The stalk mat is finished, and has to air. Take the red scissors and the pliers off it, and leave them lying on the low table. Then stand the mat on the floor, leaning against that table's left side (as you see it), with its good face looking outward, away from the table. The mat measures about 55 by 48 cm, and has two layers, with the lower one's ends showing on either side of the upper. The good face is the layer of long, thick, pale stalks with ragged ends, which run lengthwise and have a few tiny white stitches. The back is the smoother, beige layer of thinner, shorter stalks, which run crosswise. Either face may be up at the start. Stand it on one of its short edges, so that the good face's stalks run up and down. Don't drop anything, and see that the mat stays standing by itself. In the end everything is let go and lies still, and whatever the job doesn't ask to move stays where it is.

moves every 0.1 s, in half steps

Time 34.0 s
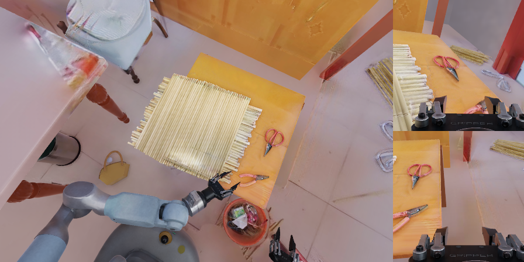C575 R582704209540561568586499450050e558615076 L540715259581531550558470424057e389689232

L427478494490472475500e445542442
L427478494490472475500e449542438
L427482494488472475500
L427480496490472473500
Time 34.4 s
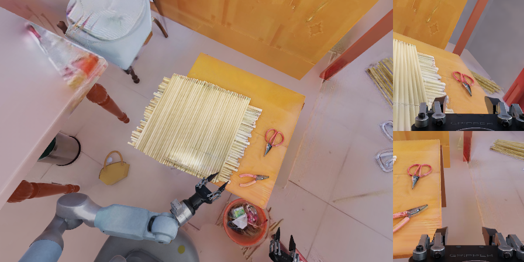C575 R582704209540561568586499450050e558615076 L525710259574520564565454440057e380696222

L427480496490472475500
L427482496488472475500
L428478498490472475500
L426488500490474475500e467524432
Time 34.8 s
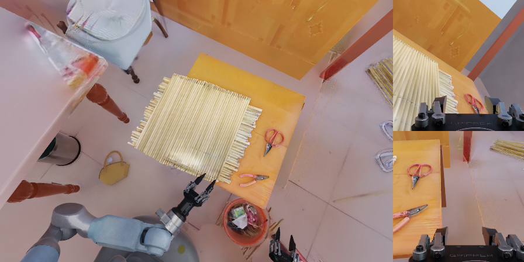C575 R582704209540561568586499450050e558615076 L513706259564512576566440454057e374700213

L424496504490478477500e460520427
L444504504491484485500
L444508508493490485500
L435512515492490481500
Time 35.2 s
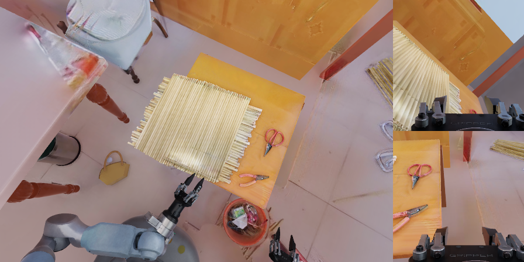C575 R582704209540561568586499450050e558615076 L499705261555508583560427467057e367702202

L423522518492490481500e440500428
L453514510495494488500e464508421
L445522512491490489500
L439514515491490483500
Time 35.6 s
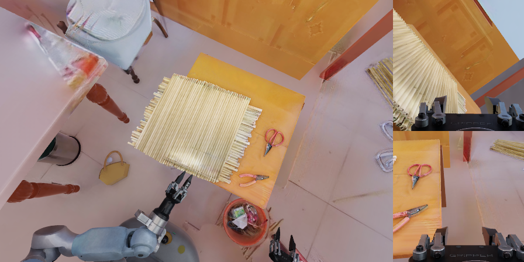C575 R582704209540561568586499450050e558615076 L488709263551506586553419474057e358702191

L425520518493490483500e453488438
L449512512495494488500e470496426
L443520513493492487500
L435514517492490481500
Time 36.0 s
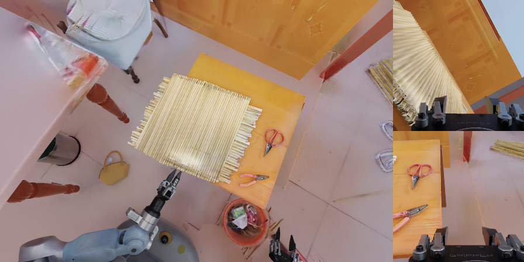C575 R582704209540561568586499450050e558615076 L476711266548504588543412481057e352700181

L423522520493490483500e465484439
L449514512495494490500e486494425
L443520513493492489500
L435514515493490483500
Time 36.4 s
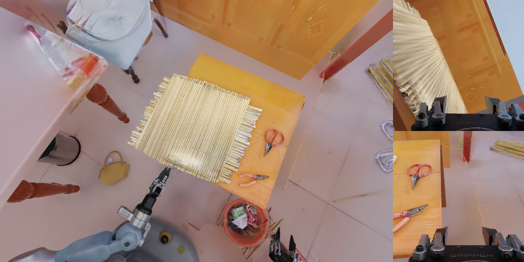C575 R582704209540561568586499450050e558615076 L465714269544503590534407487057e347698171

L423518518493490483500e485484431
L449514512495494488500e504492421
L441520513493490489500
L433518517493490483500
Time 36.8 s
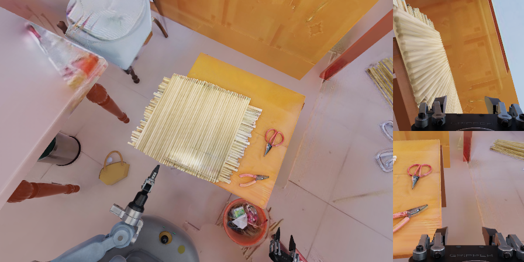C575 R582704209540561568586499450050e558615076 L454717272539503592523403493057e346695159

L425520518493490483500e506486427
L447514512495492490500e522492424
L441518513493490487500
L433516515493490483500
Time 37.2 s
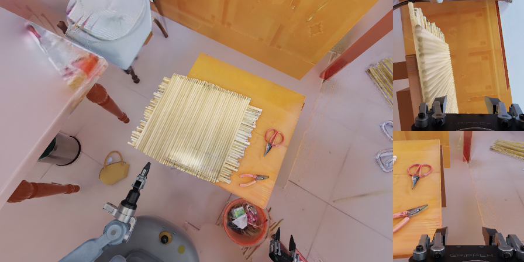C575 R582704209540561568586499450050e558615076 L442720275534503594512401499057e347693149

L421522518493490483500e501486460
L449514512495494488500e506492469
L449522518497490492500
L446526526499486492500
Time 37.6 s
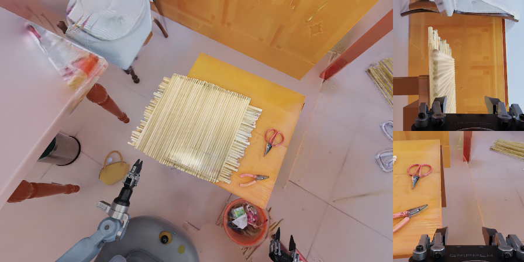C575 R582704209540561568586499450050e558615076 L433723277530503595503400502057e348692144

L436536531499484492500
L460522521500490496500
L466526523500490500500
L466528529502488498500e514516519
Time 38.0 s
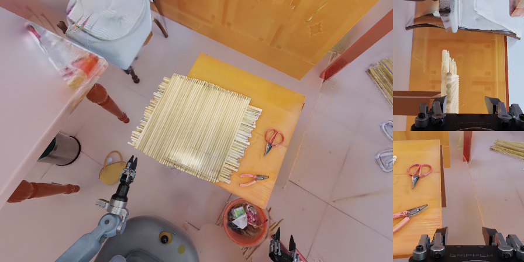C575 R582704209540561568586499450050e558615076 L423730283521502598499400503057e352694144

L464530531504486500500e514516521
L474524524502490502500
L479520518502492500500
L485512511
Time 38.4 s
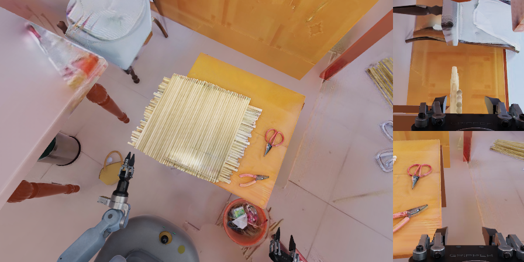C575 R582704209540561568586499450050e558615076 L418734287514501599499400501057e354697147

L487512511500496500500
L487508511500496500500
L487506511502494500500
L487508509e497504514
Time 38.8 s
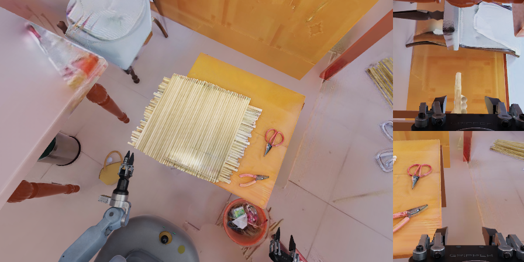C575 R582704209540561568586499450050e558615076 L416736289512500599498400501057e356698148

L487510509502496500500e493504517
L491508509502496502500
L494506506
L496502504
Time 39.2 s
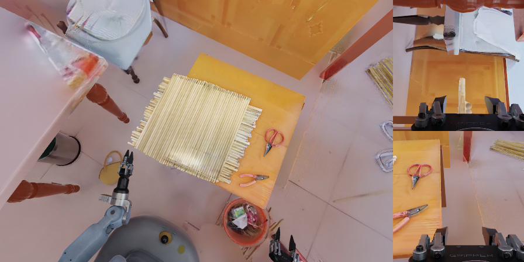C575 R582704209540561568586499450050e558615076 L414738290509500600499400500057e356699150

hold
hold
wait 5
L505498516
L512498531
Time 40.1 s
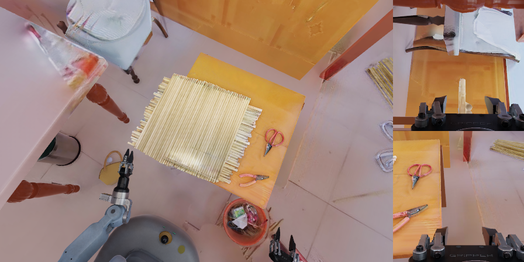C575 R582704209540561568586499450050e558615076 L415737292509500600499400500057e357699152

L522498550
L524500556
L517498539
L514500531
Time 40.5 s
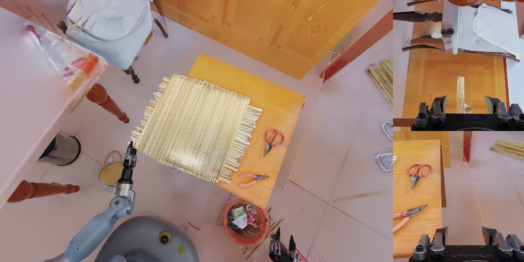C575 R582704209540561568586499450050e558615076 L418737301509499600498400499057e360703159

L514504531
L515500533
L514502525
L509502515
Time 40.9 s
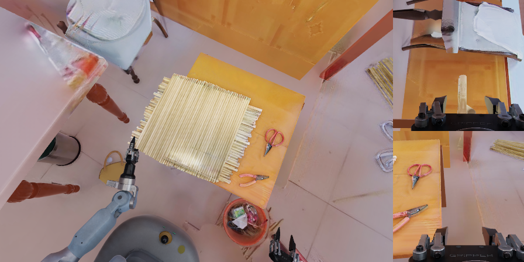C575 R582704209540561568586499450050e558615076 L420737307509499600498400499057e363704163

L509502511
L509502511
L509502513
L509500513
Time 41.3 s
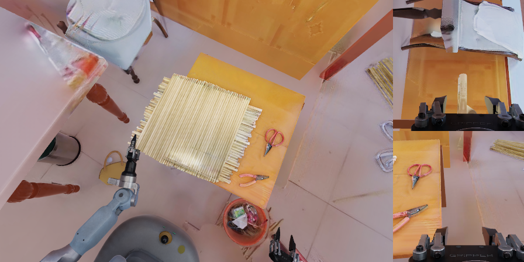C575 R582704209540561568586499450050e558615076 L421737310509499600499400499057e364705165

L509502513
L509502509
L506502504498500500460
L504502500498502500460e492498507
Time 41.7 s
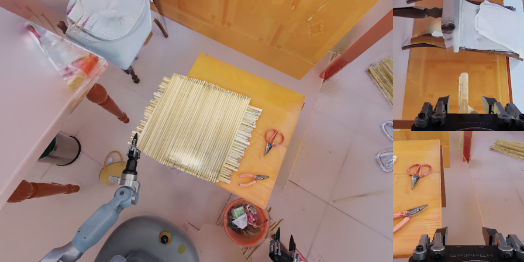C575 R582704209540561568586499450050e558615076 L422737311509500600499400500038e364706167

L504500498500502500460e492498505
L500500498500500500471
L502500498500500500479
L502500498500500500479
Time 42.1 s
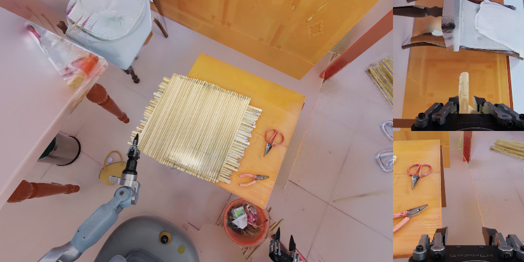C575 R582704209540561568586499450050e558615076 L422737311509500600499400500021e363705168

L502500498500500500479
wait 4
L502486504502500504490
L505470508502500506490
L507442515507502511490
L510418521509502515490
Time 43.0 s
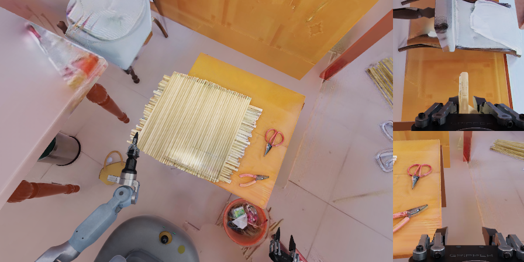C575 R582704209540561568586499450050e558615076 L423731313509499600505400498022e362705169

L518400523511502517490
L524392522511504517490e501500508
L528382522514504519490e510504505
L526378520512502519490
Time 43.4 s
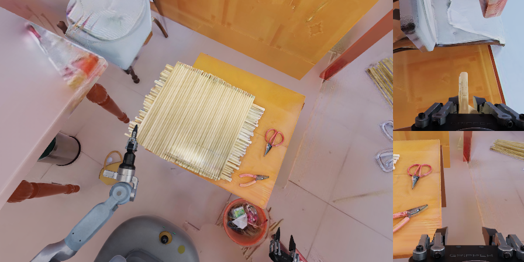C575 R582704209540561568586499450050e558615076 L428711317512494599519402492022e361704172

L528376528512502521490
L531374534514506521490e515506535
L534384545512508519490e527508538
L528394556507508515490
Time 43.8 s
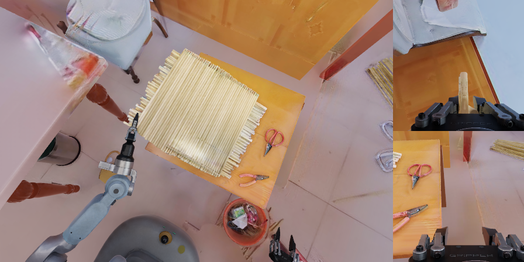C575 R582704209540561568586499450050e558615076 L434690324518491598532407485022e361704181

L529390562507510517490
L529386562507510517490
L533390566507510517490
L536394569507510517490e520480595
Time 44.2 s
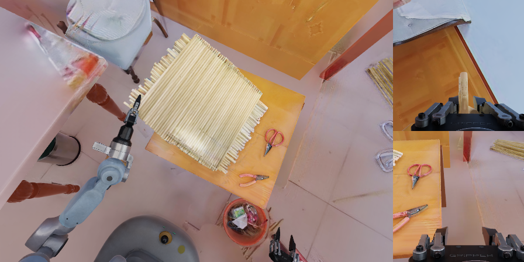C575 R582704209540561568586499450050e558615076 L441673335525491596541411481022e361702197

L538402573503510516490e528476596
L538408577501510516490
L538408579501512516490
L538410579501512516490
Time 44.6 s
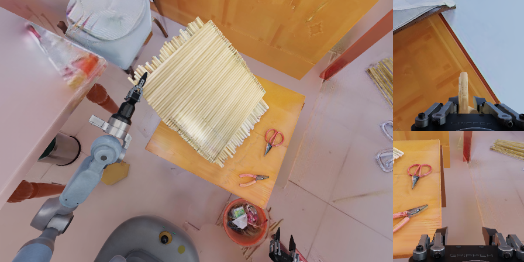C575 R582704209540561568586499450050e558615076 L451654351536495593550417476022e367694219

L540410577501510516490
L540410575501510516490e547444591
L549408558503508518490e553444582
L555410542503504518490
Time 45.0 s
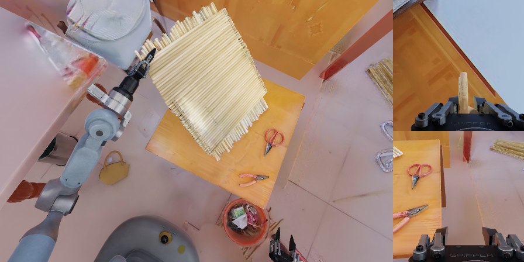C575 R582704209540561568586499450050e558615076 L462638363544500590558424472022e376683236

L570406523505504518490
L575406514506504520490
L579406510506504520490
L579406510506504520490
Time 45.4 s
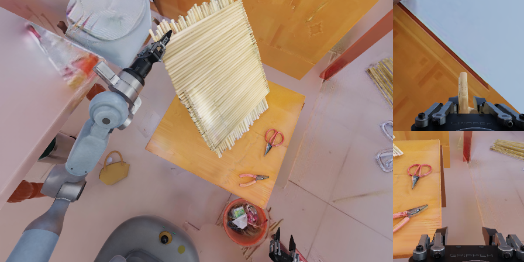C575 R582704209540561568586499450050e558615076 L478621365547503588567433467022e388671248

L560408519504504520490
L540408529504504520490
L492412551504504520490
L459414567503504518490
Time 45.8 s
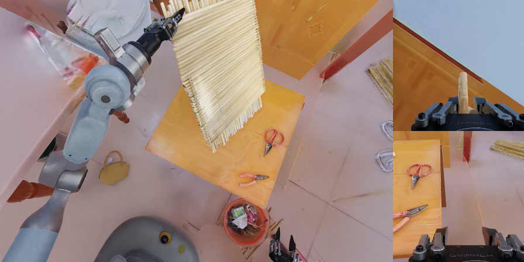C575 R582704209540561568586499450050e558615076 L485606371551509586574444462022e395654256

L430414582501500518490
L426414584501500518490
L421416566506498520490e460384521
L408422553510496521490e445394512
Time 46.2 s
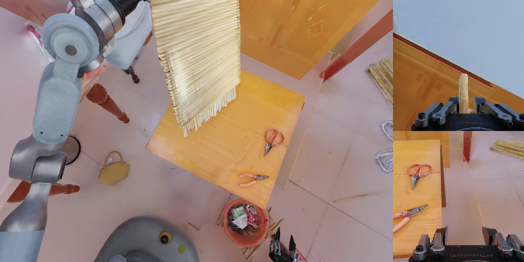C575 R582704209540561568586499450050e558615076 L473591384551514585580456459021e390634261

L394424532516496525490
L389424517518496527490
L398432510518496527490
L408438509518496529490
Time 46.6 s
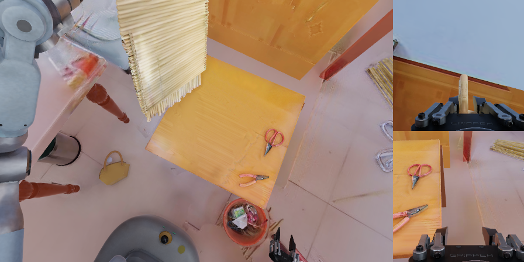C575 R582704209540561568586499450050e558615076 L455579387548514587587477456021e377621260

L446482502516498527490
L472518496514498523490
L505554488509498515490e459508489
L523556480507502508490e461510489
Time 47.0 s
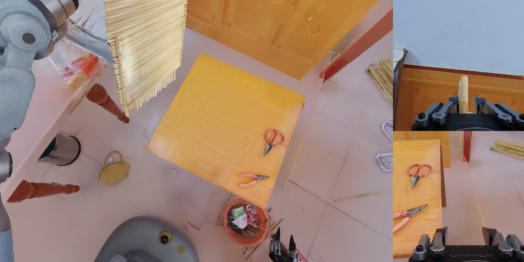C575 R582704209540561568586499450050e558615076 L449584388544514589590492457021e368618258

L528554476507502508490
L511532487504500506490
L509534489504500504490
L509538487506500504490e477508492
